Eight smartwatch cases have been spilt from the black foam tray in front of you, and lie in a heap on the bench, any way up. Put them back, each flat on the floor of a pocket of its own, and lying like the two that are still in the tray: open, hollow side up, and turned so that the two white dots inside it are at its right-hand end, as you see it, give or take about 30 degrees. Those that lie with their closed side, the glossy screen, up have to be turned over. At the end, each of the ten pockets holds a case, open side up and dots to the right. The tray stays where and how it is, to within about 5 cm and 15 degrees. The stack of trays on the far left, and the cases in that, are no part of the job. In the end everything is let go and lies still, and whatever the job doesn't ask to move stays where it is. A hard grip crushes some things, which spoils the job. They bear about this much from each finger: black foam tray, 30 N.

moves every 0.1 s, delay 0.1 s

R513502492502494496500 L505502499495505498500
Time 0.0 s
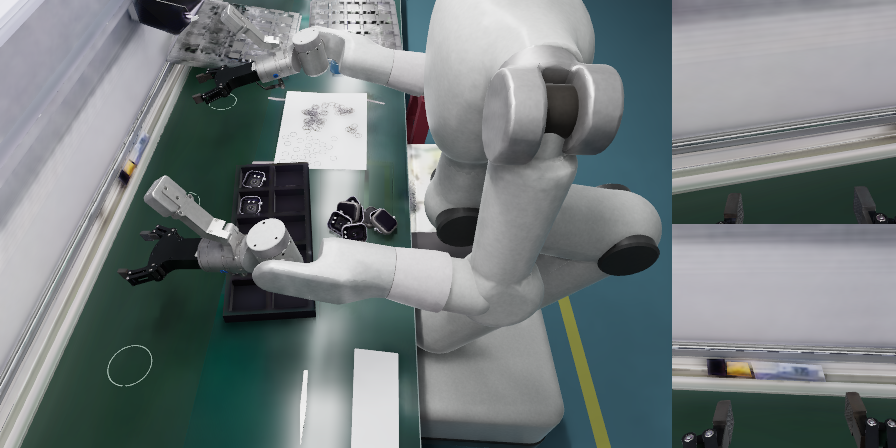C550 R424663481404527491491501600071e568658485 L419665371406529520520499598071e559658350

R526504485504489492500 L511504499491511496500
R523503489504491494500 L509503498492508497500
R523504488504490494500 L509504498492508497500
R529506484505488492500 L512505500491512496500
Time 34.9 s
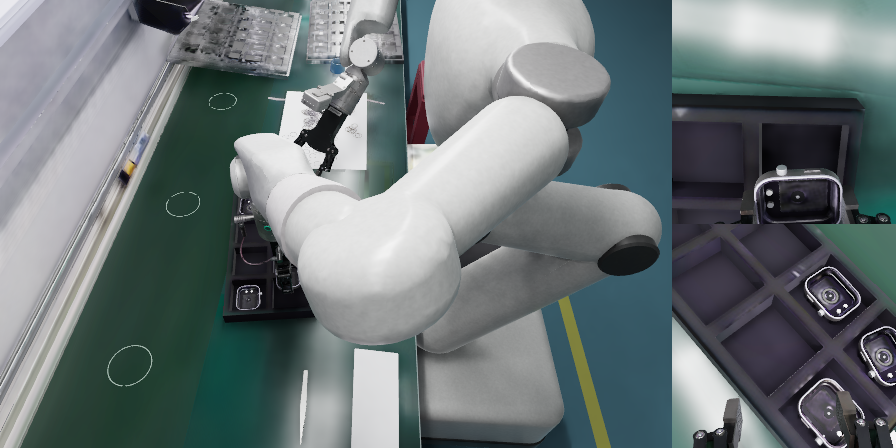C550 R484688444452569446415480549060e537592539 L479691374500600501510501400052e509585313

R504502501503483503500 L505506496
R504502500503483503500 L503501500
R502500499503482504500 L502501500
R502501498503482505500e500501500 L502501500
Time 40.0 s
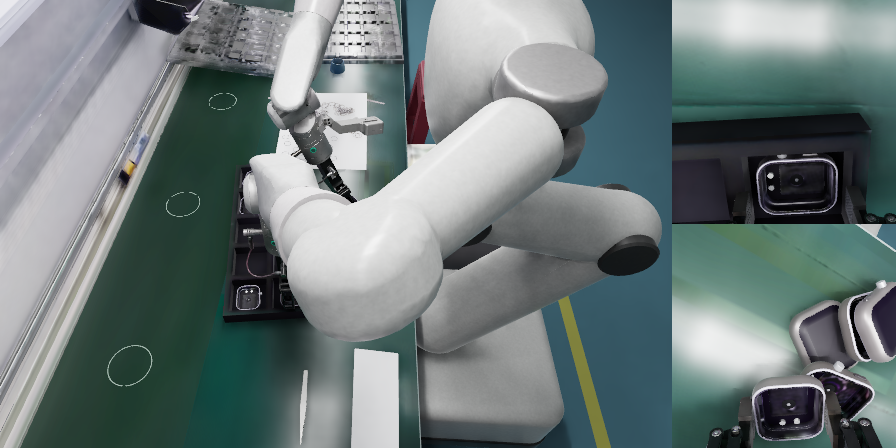C550 R508701429540591490543472414043e501597499 L481699375500600500508500400061e507588316

R499491500 L500492500
R497482501 L500484500
R489477499501503501490 L498482501
R485479496502506502490 L497486501
R485483496502506502490 L498490501
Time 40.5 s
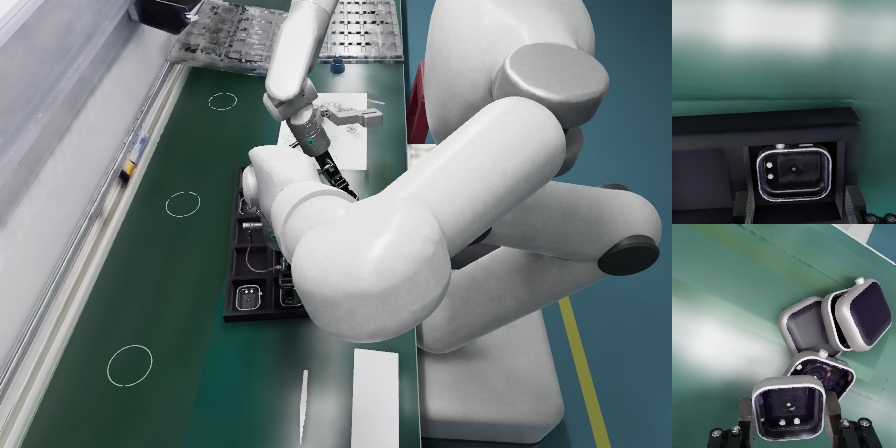C550 R505694428540591489539473412043e500593499 L482694375501600500507500400061e508587315

R489486496502505502490 L498494501
R489490497502504502490 L498497500
R491492497501503501490 L499498500
R492494498501503501490 L499498500
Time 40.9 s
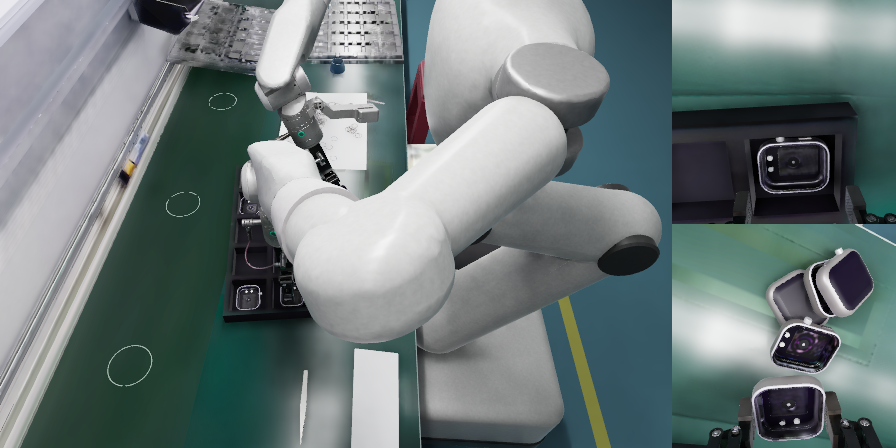C550 R502689426538592489534475409043e500589498 L482693375500600500507500400061e509586314

R493494498501503501490 L499498501
R493494498501503501490 L498498501
R493495498501503501490
R493495498501502501490
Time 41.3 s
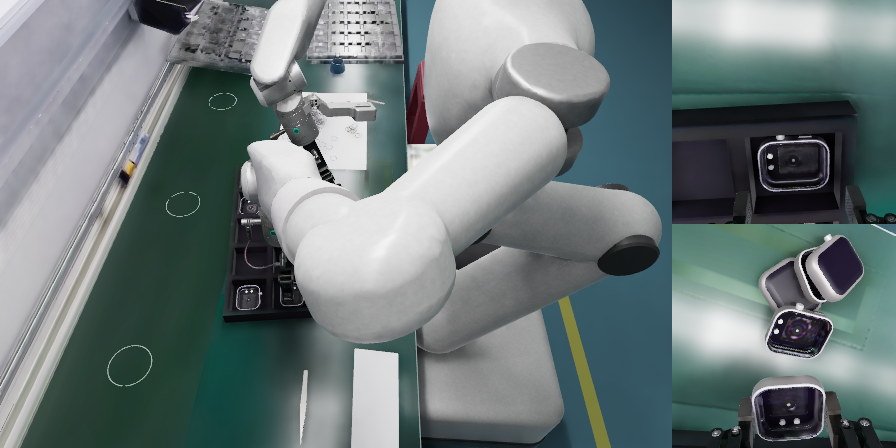C550 R500687425537592488530476408043e499587498 L481693375500600500507500400061e509586314

R495497499
R497498500
hold
hold
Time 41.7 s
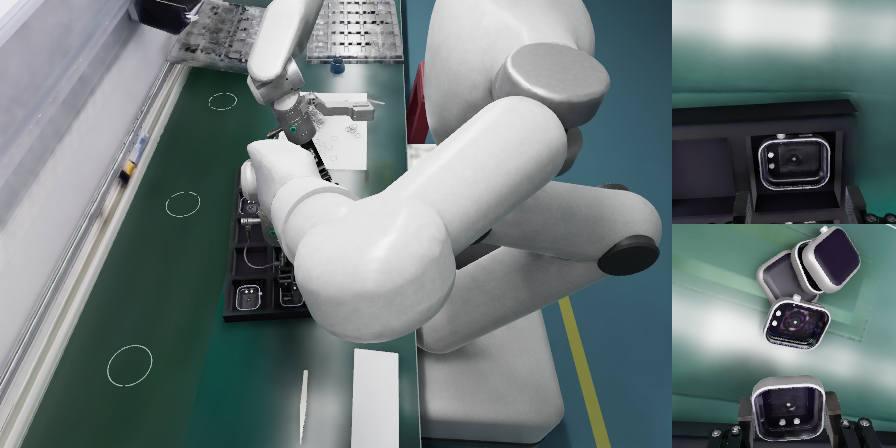C550 R499687425536592488529477407043e499586498 L481693375500600500507500400061e509585314

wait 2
R496500501502507502490 L494488494500502500500
R493499502504514503490 L487476488500505500500
R495499504503511502490 L487480490500503500500
R495499504503510502490 L483486486500503501500
R494499504504514502490 L478488479500504500500
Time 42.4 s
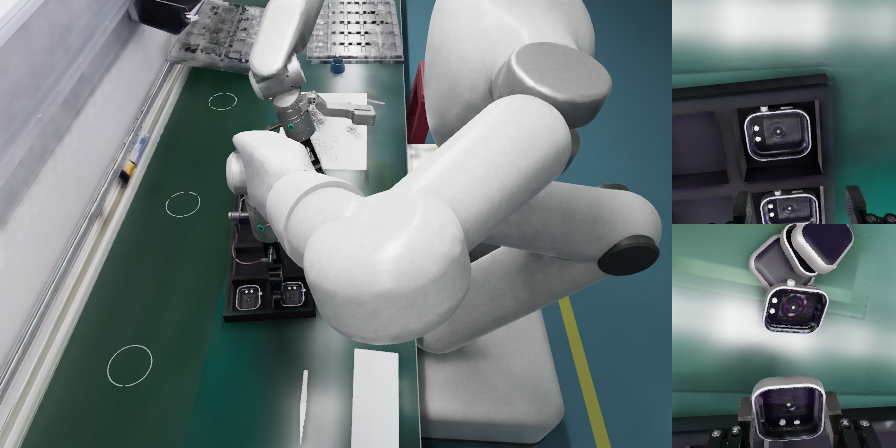C550 R497686425531594487514482403043e500584499 L477686371501600500500500400061e511582312

R495499503503510501490 L480491482
R494499503503510501490 L480492483500502501500
R492500503504514502490 L478490479500505501500
R494499503503511502490 L480491482
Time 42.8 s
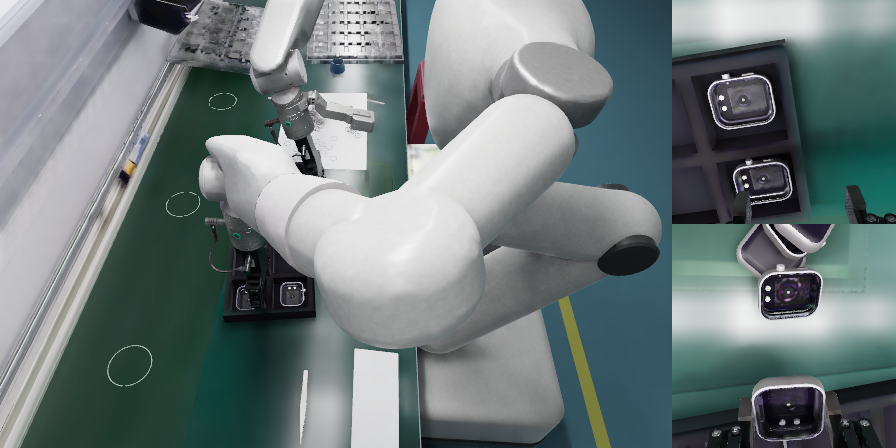C550 R494686426526596487496487401043e500583500 L469682363501600500494500400061e513580311

R495499504504511502490 L491496492
R493499504505515503490 L498500499
R492499504505517503490
R492498505505518503490
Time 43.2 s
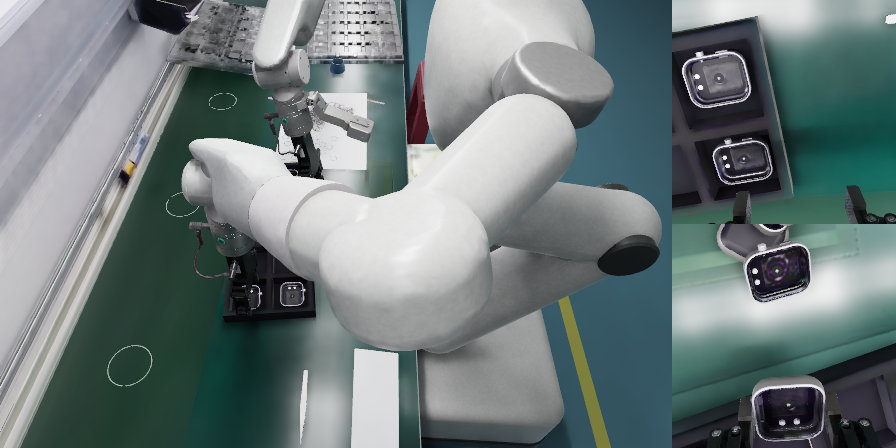C550 R491686427520597488476493403043e501582501 L467681361500600500494500400061e513580310

R491498505505518503490
R491498504505517503490
R491498503505517503490
R492498502504517503490
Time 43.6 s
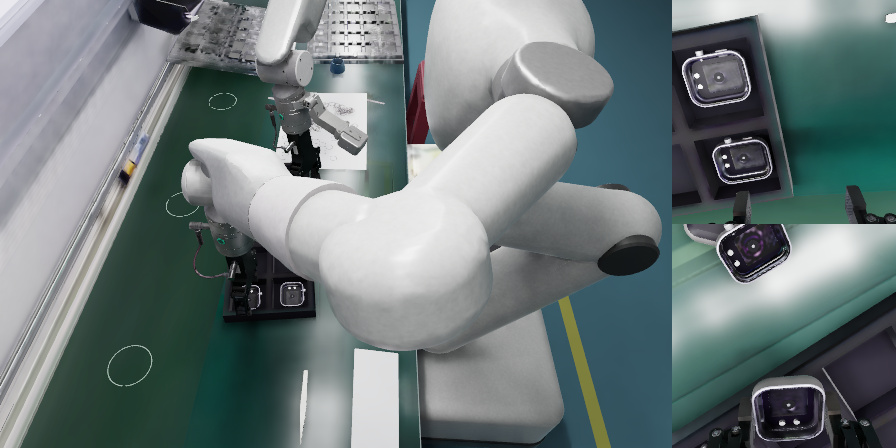C550 R487685430513599491451499413043e501581502 L467681361500600500494500400061e513580310

R492498501504516503490
R492498502505517503490
R492499501505517503490
R493501501504516503490
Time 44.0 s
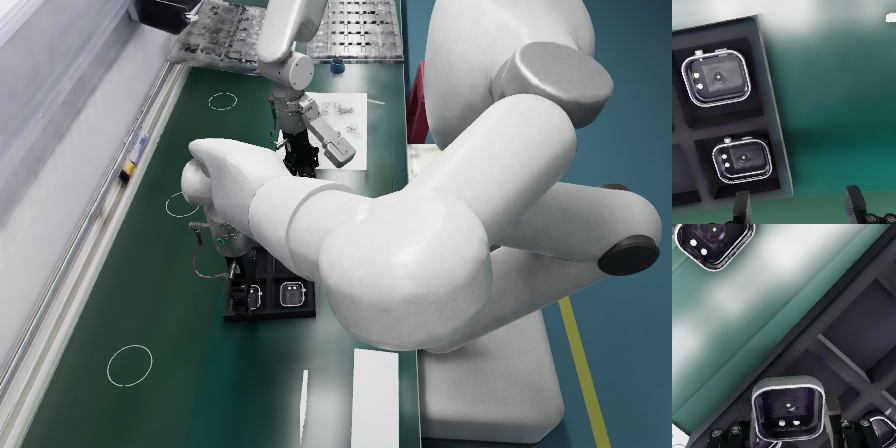C550 R484685431507600496431502428043e501581501 L467681361500600500495500400061e513580310

R494504500504517503490
R495506501505517502490
R495506500505517502490
R494507500504517503490
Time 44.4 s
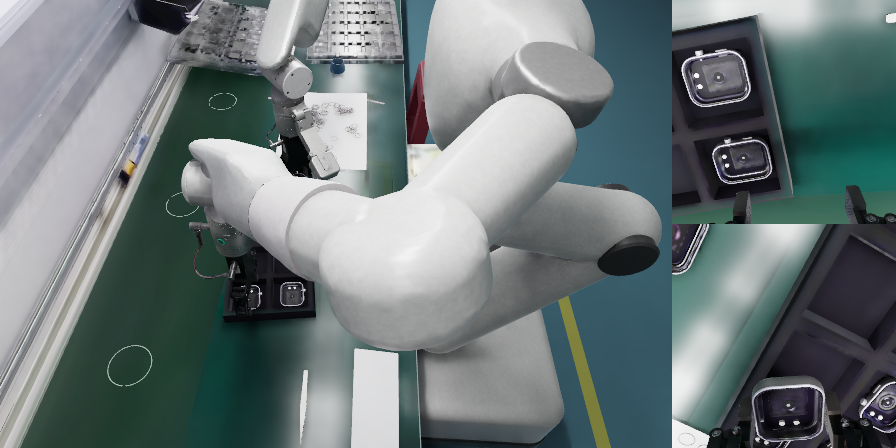C550 R481687432502600503415503448043e500583498 L467681361500600500495500400061e513580310

R495508500504517503490
R496508500505517503490
R496508499504516502490
R496507499503514502490
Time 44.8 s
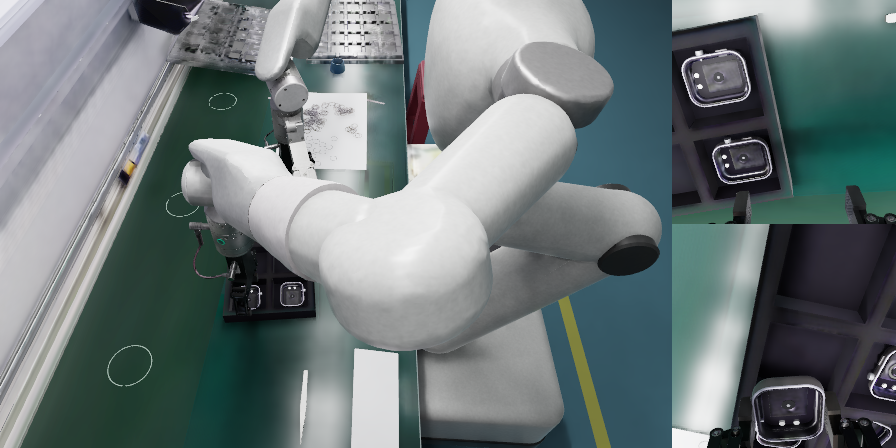C550 R479689433499600509405502468043e499587496 L467681361500600500495500400061e513580310

R497506500503511502490
R498506499503511502490
R497506500503513502490
R498506500503511501490
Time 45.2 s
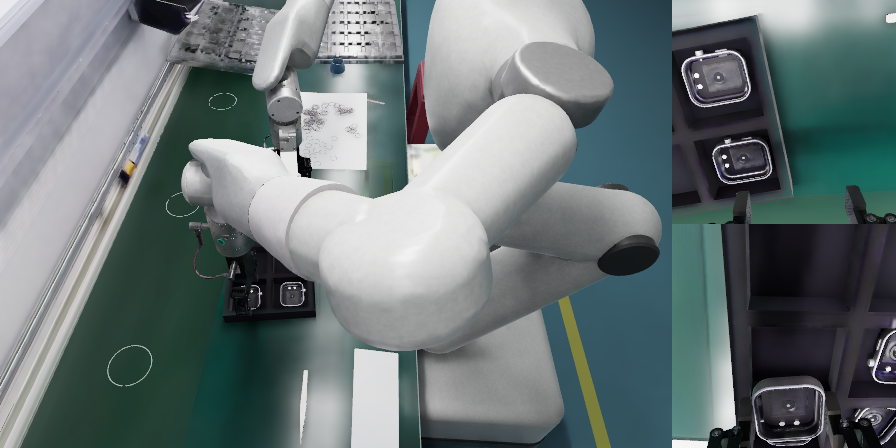C550 R477691434498599515401499488043e498591493 L467681361500600500495500400061e513580310

R500504499501505500490e498497492
R497500500
R497499500
hold
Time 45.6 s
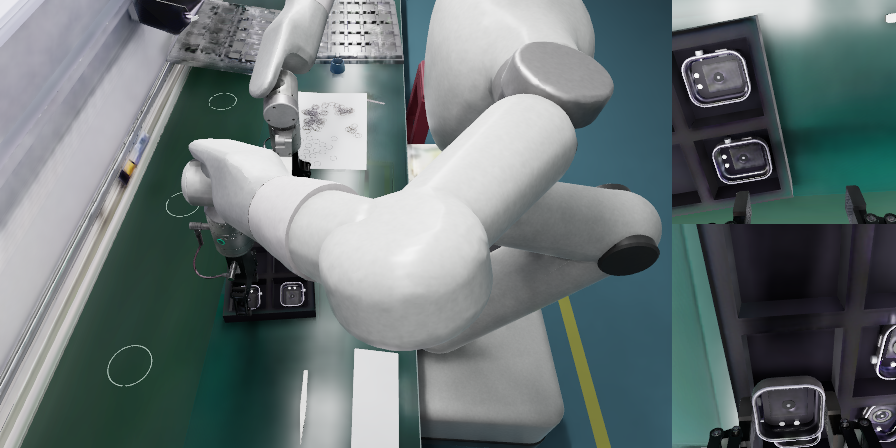C550 R477692433499599516400500493043e498592491 L467681361500600500495500400061e513580310

hold
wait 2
R497507496
R495513492500499500490
R498516493
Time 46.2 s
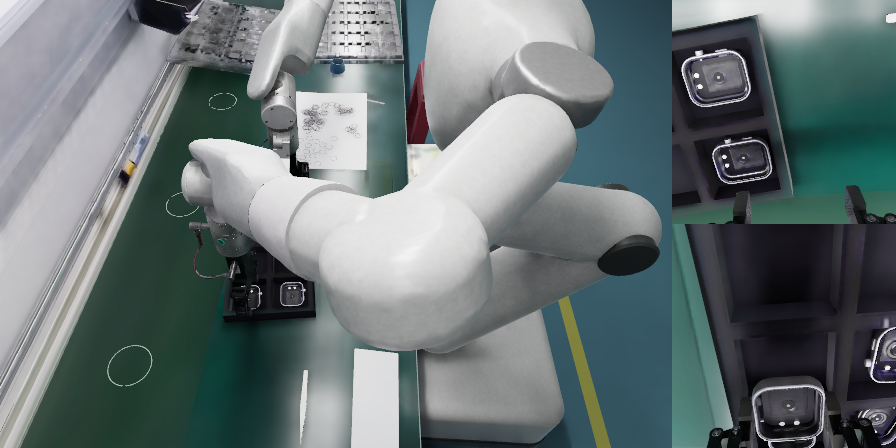C550 R476693432498599516400499493043e498593490 L467681361500600500495500400061e513580310

R500515496
R501511499e498500492
R501507500e498495493
R498501501501499501514
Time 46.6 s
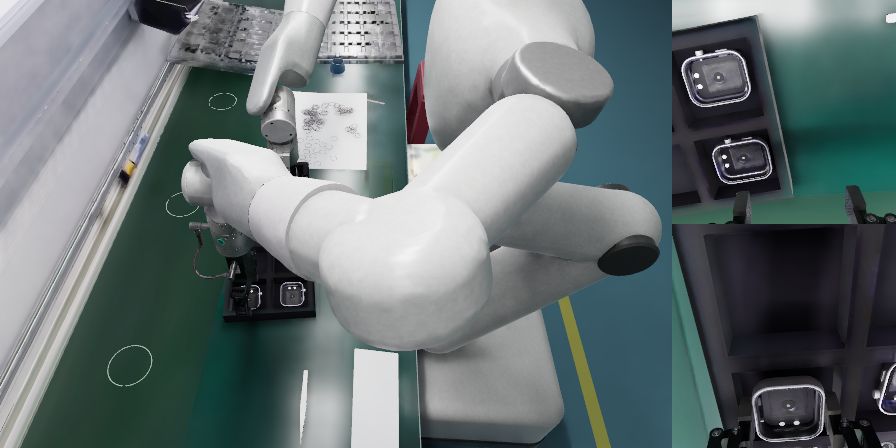C550 R476699431499599515400500492043e497594487 L467681361500600500495500400061e513580310

hold
hold
R500500500500500500493
R500500500500500500491
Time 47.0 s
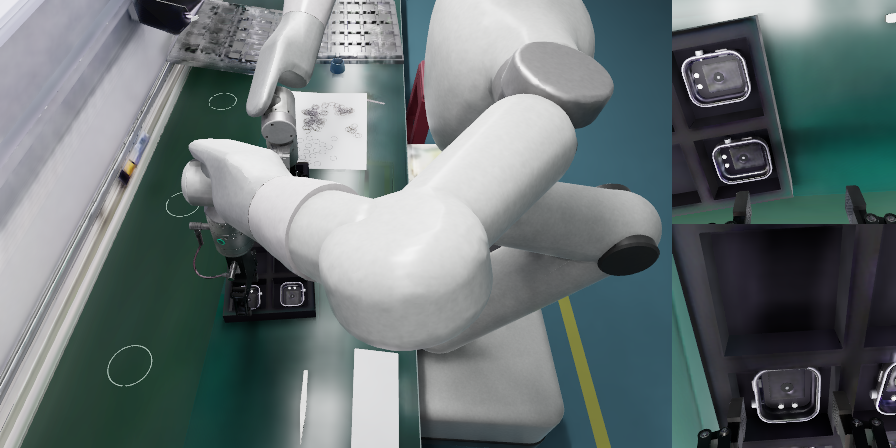C550 R476699431498599516400500491053e497594486 L467681361500600500495500400061e513580310

R500500500500500500493
hold
hold
hold
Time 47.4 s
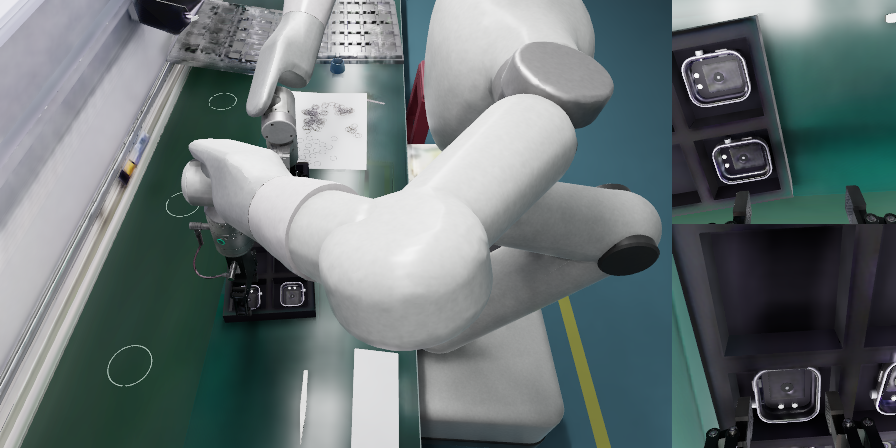C550 R476699431498599516400500491047e497593486 L467681361500600500495500400061e513580310

hold
R500492500
R500484500
R499482500
R499485500
R500492500
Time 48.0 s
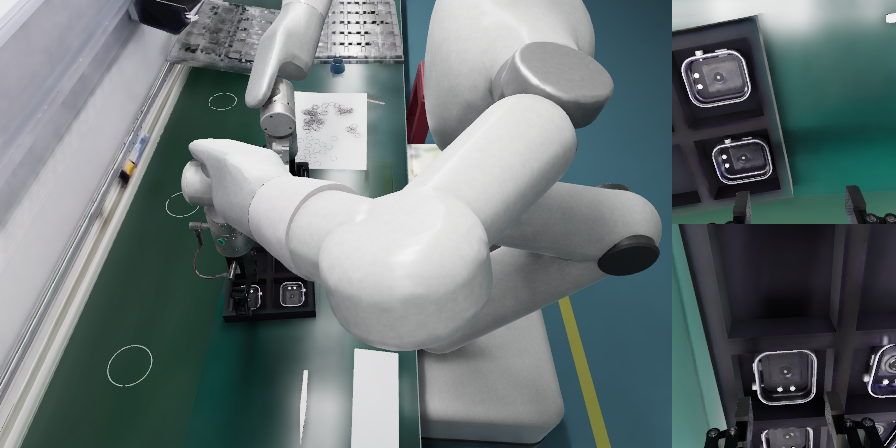C550 R475693431498599516400499491047e497590486 L467681361500600500495500400061e513580310

R500497500e499493498
Re499494497
hold
hold
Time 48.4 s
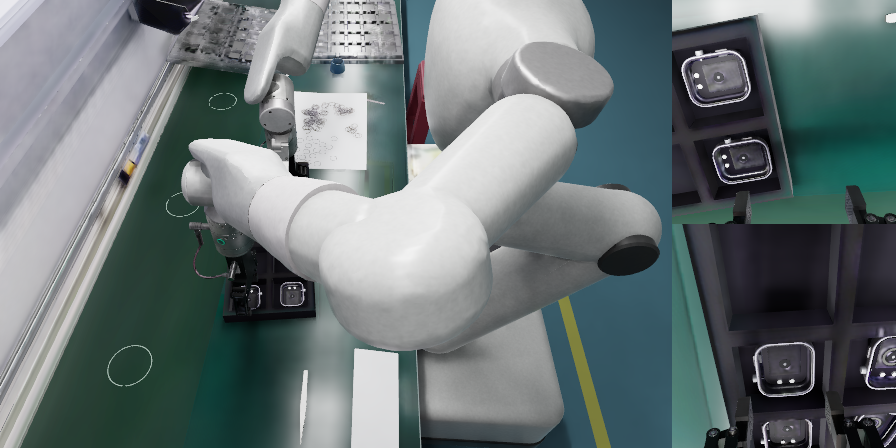C550 R475692431498599516400500492047e496588486 L467681361500600500495500400061e513580310

hold
hold
hold
R501491509499499499500 L509502512500500497506
R500481518497498499500 L517505524501500494506
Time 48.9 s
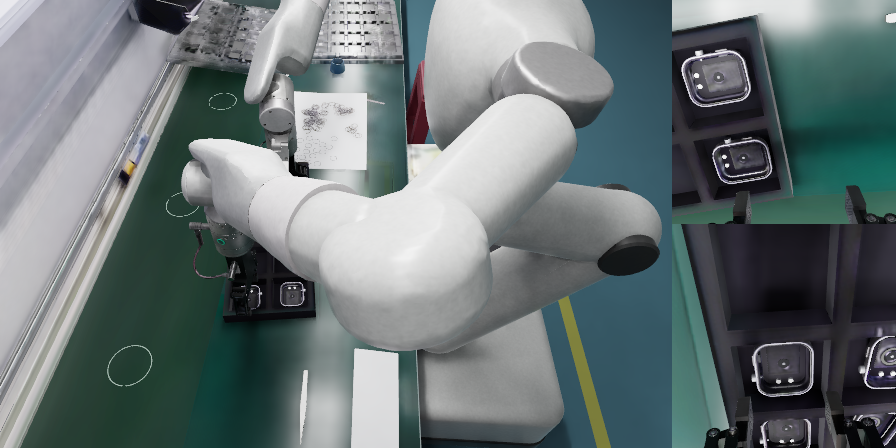C550 R476692431499599515400501490047e497586489 L468681363502600500495500400062e512580311

R496477524497499500500 L520506528501500494500
R495484529497499501500 L520506527501500494500
R496491534497498501500e512476527 L522505529501500493500
R498495535498499500500e512478524 L520505527501500494500
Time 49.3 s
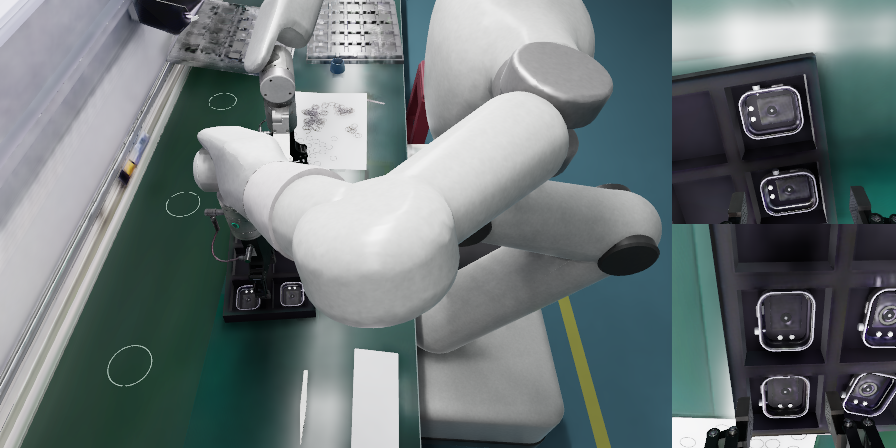C550 R476686442500600510401501487047e500579498 L476683374511599502496502400066e507581316

R495493535498499501500 L520505527501500494500
R496493536497498500500 L522506529501500494500
R497494535 L520506528501500494500
R497494535498499500500 L520506528501500494500
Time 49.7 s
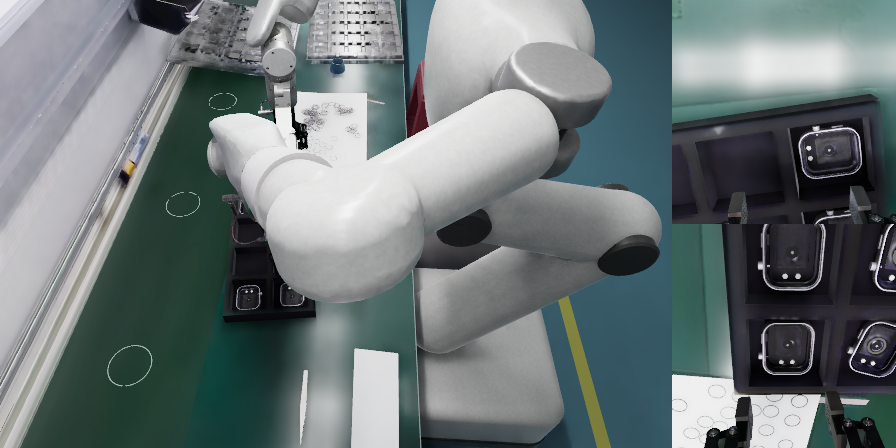C550 R474684455499600507401500484047e506572509 L484685386519598504497504400066e502583323

R499494535497498500500 L520506528501499494500
R498494535497499500500 L520505527501500494500
R498494533497499500500e523504530 L519505527501500494500e489502522
R498494535497499500500e526508531 L520505529502499493500e489502523
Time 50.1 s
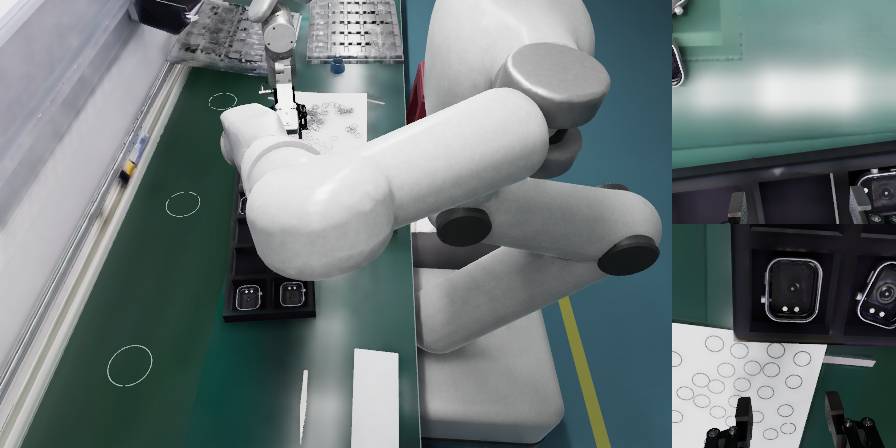C550 R474681468499600503402500480047e513570518 L492687397528596506499506400066e498585330

R500496532496500499500 L519505526501500494500
R500497518 L519506526501500494500
R498498508 L520506527501499494500
R499499502e503509505 L518505524501499495500
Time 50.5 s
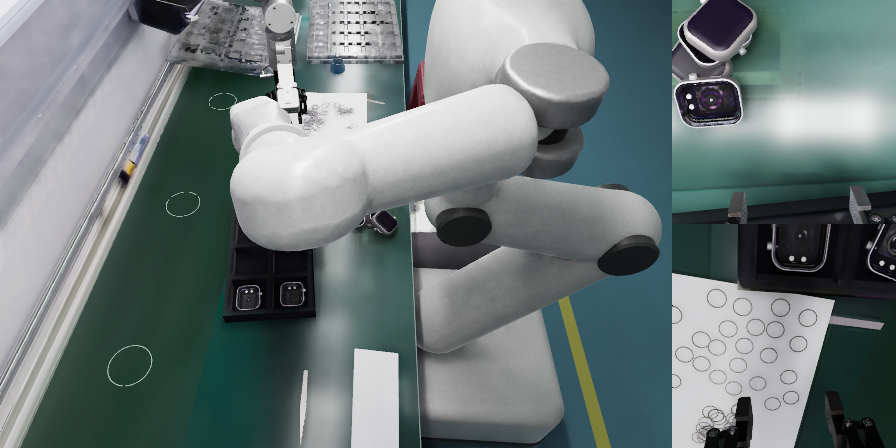C550 R474680476500600500402500479047e520572526 L499690408536593508501508400066e494587338

Re503511506 L512503516500500497500
L509503513500500497500
L508504512501500497500
L509504511501500497500
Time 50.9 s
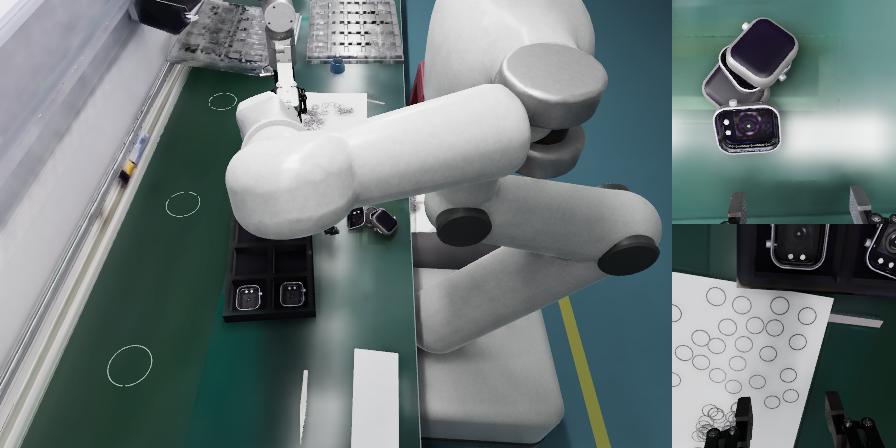C550 R474680476501600500402500480047e520573527 L503691414540591509501509400066e492590344

L508503510e497500511
L506502508500500498500e497498510
L503502505
Re501507503 L503501505500500498500
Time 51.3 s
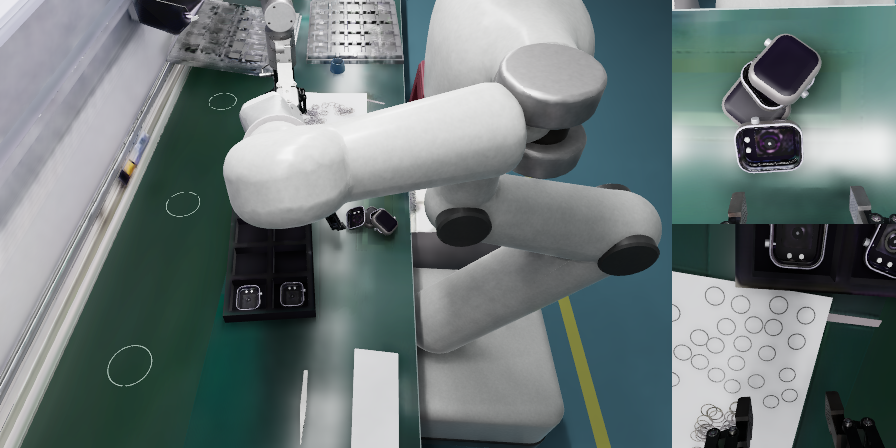C550 R473680476500600500402500480047e521574527 L506692418542590509501510400066e491591347

Re501507503 L505502506
L505502506
L503501504501500499500
L501500502
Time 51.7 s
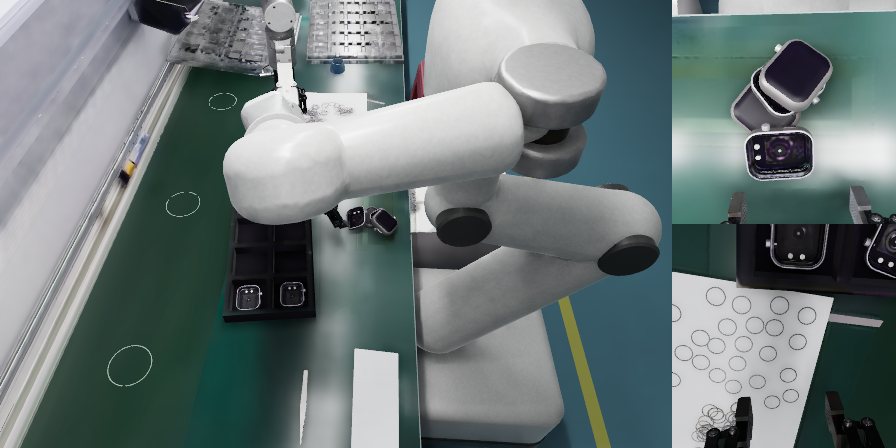C550 R474680476500600500402500480047e521575528 L507693420544589510501510401066e491592349

hold
hold
hold
hold
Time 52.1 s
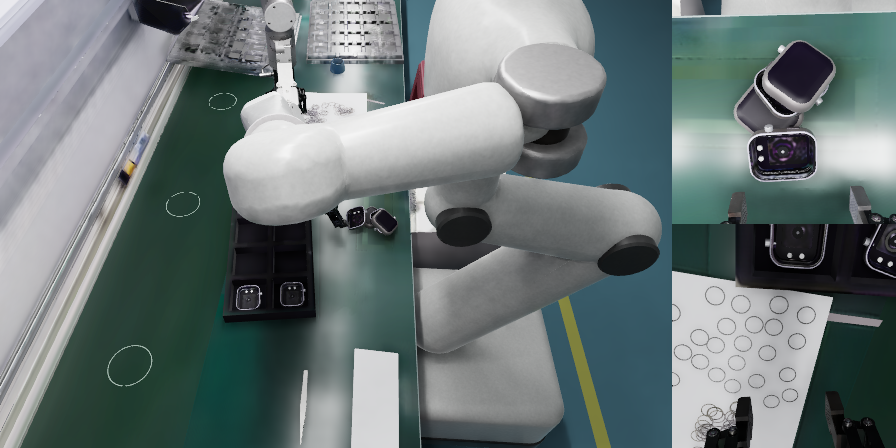C550 R473680476500600500402500480047e521575528 L507693420544589510502510401066e491593349

L508510505499499499500
L515520510
L517523508
L512520503
